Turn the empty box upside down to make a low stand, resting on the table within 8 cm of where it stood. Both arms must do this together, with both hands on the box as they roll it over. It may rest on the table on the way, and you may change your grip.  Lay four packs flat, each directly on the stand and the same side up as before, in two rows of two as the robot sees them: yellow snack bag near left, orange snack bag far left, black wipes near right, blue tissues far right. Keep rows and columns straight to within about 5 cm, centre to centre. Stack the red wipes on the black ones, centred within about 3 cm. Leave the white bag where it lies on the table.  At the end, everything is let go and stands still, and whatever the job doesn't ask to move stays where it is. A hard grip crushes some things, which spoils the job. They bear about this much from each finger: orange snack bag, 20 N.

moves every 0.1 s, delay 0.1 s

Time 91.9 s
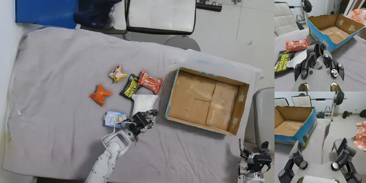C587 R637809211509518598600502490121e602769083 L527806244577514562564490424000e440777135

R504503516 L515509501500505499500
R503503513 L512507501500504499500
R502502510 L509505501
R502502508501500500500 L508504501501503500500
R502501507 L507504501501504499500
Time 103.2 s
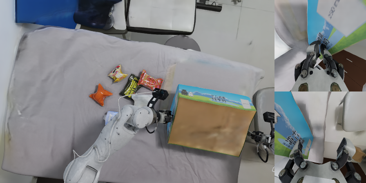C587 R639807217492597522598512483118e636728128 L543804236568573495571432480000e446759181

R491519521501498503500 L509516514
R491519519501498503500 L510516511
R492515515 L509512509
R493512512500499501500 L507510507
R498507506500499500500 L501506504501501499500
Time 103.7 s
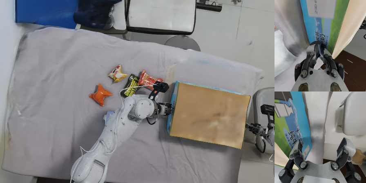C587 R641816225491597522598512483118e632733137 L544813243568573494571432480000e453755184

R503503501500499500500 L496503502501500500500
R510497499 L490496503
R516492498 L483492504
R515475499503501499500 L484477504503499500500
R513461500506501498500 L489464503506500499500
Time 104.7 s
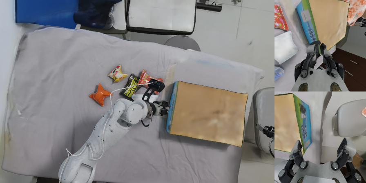C587 R648795225495594534598511485120e637726128 L538792245570571503569433471000e442755184

R498501500
hold
hold
hold
hold
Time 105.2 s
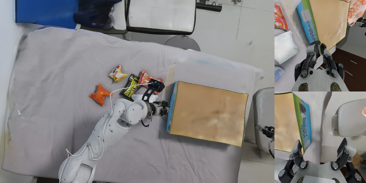C587 R648795225495594534598511485120e637727128 L538793246570571504569434471000e441755184

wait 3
R491501500501496500500 L491500502503500503515
R482500501502493500500 L482500504506501506515
R474500501503492499500 L473499506507501507527
R469500501503493499500 L468499507507501507518
R465501499503492499500 L465500508508501507525
R466501499503492499500 L466501506508501507517
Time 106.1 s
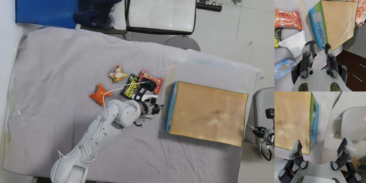C587 R635795226491592537599511497120e637727126 L525793249562577512575445464032e434753183

R466502499502492498500 L466500506508502506524
R466502500502492498500 L466500506508502506516
R465501501503492499500 L466500507508501506525
R465501501503492500500 L467500508508502505517
R464501501503492500500e497509501 L466501508508502505525e475490493
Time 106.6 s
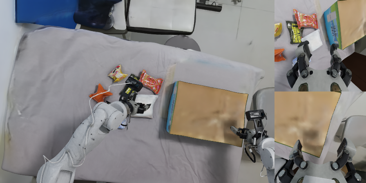C587 R616795227486590541599509513120e637728125 L505794254553582523580461454073e420750180

R465501501503493500500e497511502 L465503508509502506517e475490491
R463501501503492500500 L466506506509502506525
R464501501503492499500 L467509506508502505517
R464500502503492500500 L467511506508502505524
R464501501503492500500 L467512507508502505517
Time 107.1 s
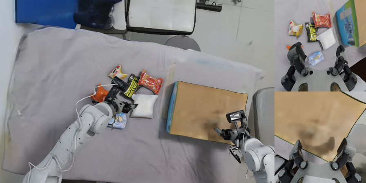C587 R599795227482588544597508525120e636732126 L489796258546582534582476448107e410747175

R464501501503492500500 L469515506508503505510
R463501501503492500500 L469517506508503505500
R464501501503492500500 L470519505508502504500
R464501501503492501500 L470521505508502504500
R464501501503492501500 L470523504507503505500
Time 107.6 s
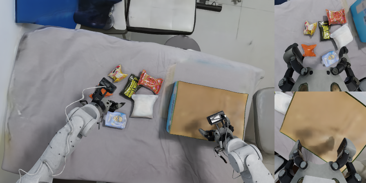C587 R581795228475585546592506539120e633735131 L473804263542579546580492441120e402745169

R464501501503492500500e490514510 L469523504507503505500
R464501501503492500500e489515510 L470522504504502502500e495503490
R463500501502493501500 L470523504e499504493
R464500501502492501500 L482513504
R464500501503492501500 L494504501
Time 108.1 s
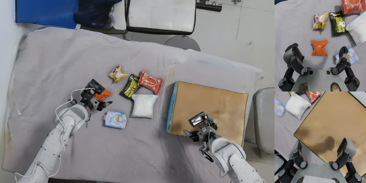C587 R563795228468583546586505551120e629741136 L459814266540577551578500438120e399745164

R464499502504492501500
R464499502503492501500
R464499502503492501500
R465499503503492501500
R465500503503492501500e483512512
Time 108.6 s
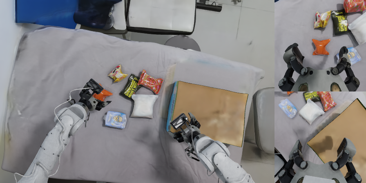C587 R542796229459579545577504564120e622745144 L458814266539577551579500438120e399745164

R466500503503493501500e482513512
R465501501503493502500
R465502502503492502500
R465504502502492501500
R465505502502493501500
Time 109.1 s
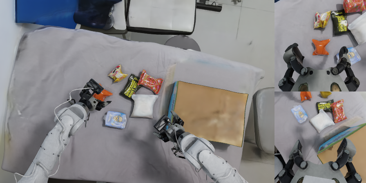C587 R526796230451576543568503573120e614749150 L458814266540577551578500438120e399745164

R465505503503492501500
R466507502503492501500
R467509503503493502500e478510509
R467510502502493502500e476511508
R468513501501493502500
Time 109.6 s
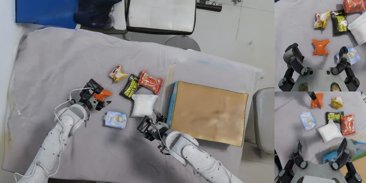C587 R507799230442572539556501583120e602753156 L458814266540577551578500438120e399745164

R468513502502492502500
R468516501502492501500
R468516501502493501500
R468516501502493502500
R469516502502493502500
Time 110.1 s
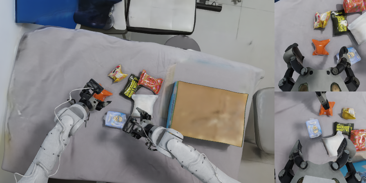C587 R489806231434568533544500590120e590756160 L458814266540577551578500438120e399745164

R472516501501496500500
R477513501
R481510501
R490507501
R492506501e489504498
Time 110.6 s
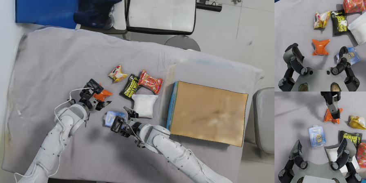C587 R479811232433567531541499591120e580757163 L458814266540577551578500438120e399745164

R492506501e488504498
R490506499
R493505500
R494505501
R494505501
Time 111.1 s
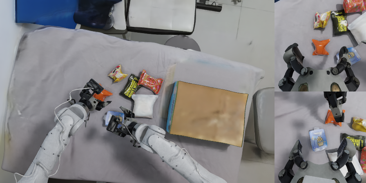C587 R474813232433567531541499591120e575758163 L458814266540577551578500438120e399745164

R494504500
R494504500
R497504500
R500503500
R501502500
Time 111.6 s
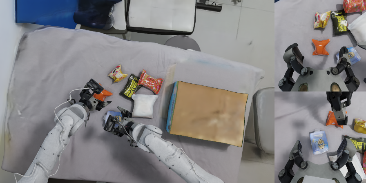C587 R471814232433567531541499591120e572757163 L458814266540577551578500438120e399745164

R501502500
R501502501
R501501501
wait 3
R497512497500502500500 L501515501
R495525494500505500500 L503530503
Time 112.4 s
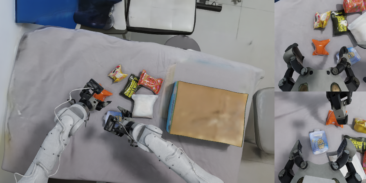C587 R472815232433567532542499591120e572758163 L458815266540576551578500438120e400746164

R496521492499503500500 L501525500
R498520495 L500523500
R499524500500501500500 L499529502
R500527498 L499531499
R500521497 L498523500
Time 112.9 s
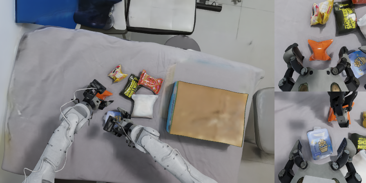C587 R470826231434567535545498589120e568760161 L459829266540576551578500438120e405751165

R500510499499500500495 L498511501500500501495
R500504499499500500495 L498504500500500501495
R500500500500500501490 L499500501500500501490
R500500500500500501490 L499500501500500500490
R500501500500501500490 L499500501500500500490
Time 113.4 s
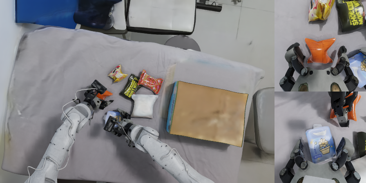C587 R470830230434567534545499589111e566761160 L459833266540577550578500438111e407752166

R501501500500501500490 L498500501500500501490
R500500500500500500490 L499500501500500500490
R500500500500500500490 L499500500500500500490
R500500501500500500490 L500500500500500500490
R500500501500500500490 L500500500500500500490
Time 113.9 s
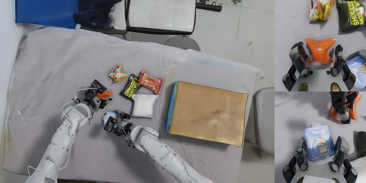C587 R470830230434567534545499589092e566761160 L459833267540577550578500438092e407752166

R500499501500500500490 L500500500500500500490
R500499500500500500490 L500500500500500500490
R500499500500500500490 L500500500500500500490
R500499500500500500490 L500500500500500500490
R500500501500500500495 L500500500500500500490
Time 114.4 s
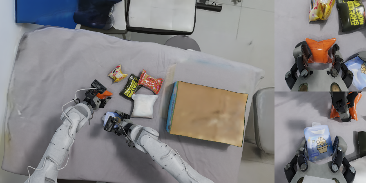C587 R470830230434567534545499589083e566761160 L459833267540577550578500438076e407752166

R500500501500500500495 L500500500500500500490
R500499500500500500495 L500500500500500500490
R500500500500500500505 L500500500500500500490
R500500500 L500500500500500500490
L500500500500500500495
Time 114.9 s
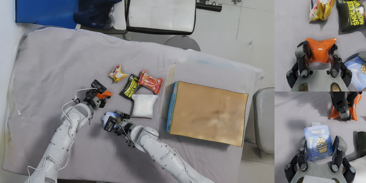C587 R470830230434567534545499589083e566761160 L459833267540577550578500438068e407752166

L500500500500500500495
R500488500 L500488500500500500495
R500476500 L500476500500500500505
R499457502 L499458502
R499446501 L500448501
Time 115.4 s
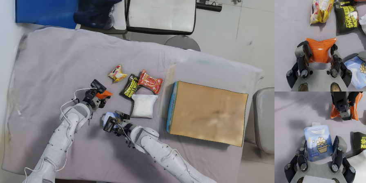C587 R470824230435568534546500589083e568761160 L459826266540577550578500438068e405750165

R499463502e508499500 L500465502
R499486501e501503497 L501487502e499501497
R500502498 Le502504498
R499502498
hold
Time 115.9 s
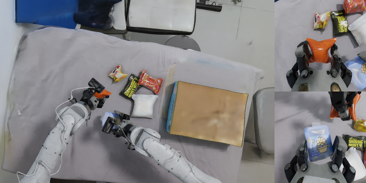C587 R470812230434567534546499589083e572760161 L459815267540577550578500438068e401747164

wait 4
R508496501500505500500
R516493503500510500500
R525490504500511500500
R531487504500511500500
R533486506500512500500
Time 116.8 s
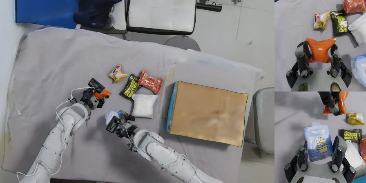C587 R477809232440567543557499582083e577762158 L459815267540577550578500438068e401747164

R533486505500511500500
R533486505501511501500
R533486506501512500500
R533487504500512500500 L509491499
R532485504500511500500e514505488 L518481499500498500500
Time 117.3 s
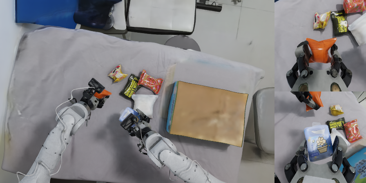C587 R494802235450567555574499568083e588764154 L459815266540577550578500438068e401747165

R529488504500509500500e511504489 L525473500
R523490503500508501500 L527471501
R522491503500508500500 L527471501501499500500
R513494502500505500500 L517481501
R515494502500505500500 L518482501
